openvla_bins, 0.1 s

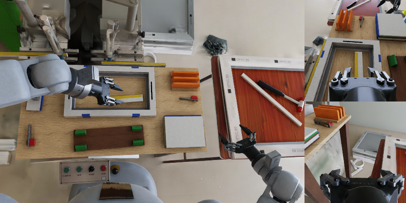R 325 115 979, -38 -57 73, 92 -31 24, 102. L -110 -20 837, 51 15 85, 13 96 -25, 44. Camera 1068, 16 -27 -95

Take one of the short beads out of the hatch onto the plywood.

128 128 128 128 128 128 255 128 127 129 128 127 128 110
